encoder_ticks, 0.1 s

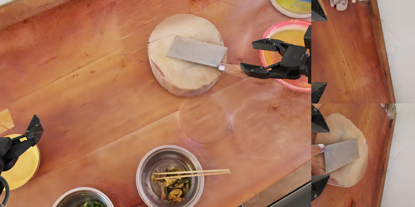R joints 16 -24 -23 -119 -7 36 53, 452 -318 209, 69 52 -50, 59 -81 -2, 80. L joints 1 23 19 -136 8 78 -34, 480 337 271, 78 -22 -59, -26 -97 2, 108. Camera 178 85 893, 31 -12 -94, -37 -93 0
2234,1777,1783,699,1965,2456,2652,80,2062,2315,2262,501,2136,2933,1665,108

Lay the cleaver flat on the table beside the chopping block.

2236,1763,1789,776,1959,2346,2699,69,2062,2315,2262,501,2136,2933,1665,108
